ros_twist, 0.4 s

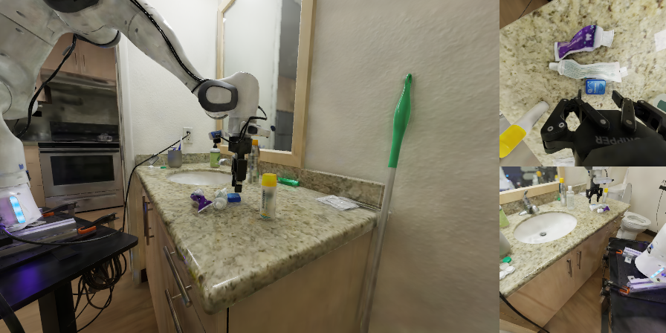R 344 -533 40, -5 6 -100, 82 58 0, 73. Camera -183 -800 200, 91 38 -15, 39 -92 3

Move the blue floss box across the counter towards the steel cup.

twist: {linear: {x: -0.002, y: 0.002, z: -0.026}, angular: {x: 0.00, y: 0.00, z: 0.00}}
gripper: {position: 0.073}
